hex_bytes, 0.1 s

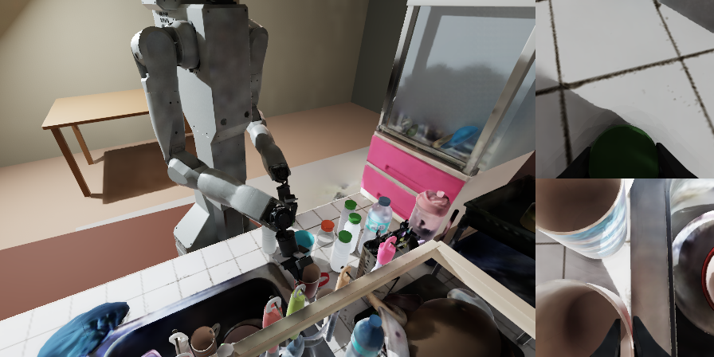R 97 731 502, 29 84 -45, -89 7 -45, 9. L 94 807 849, 16 69 -71, -98 1 -21, 43. Base. Camera 822, 0 56 83, 100 0 0

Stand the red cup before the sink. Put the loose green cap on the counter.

7FD8027FC7FF7F97F6FFF80C7FE7FD800800800FFF800800800
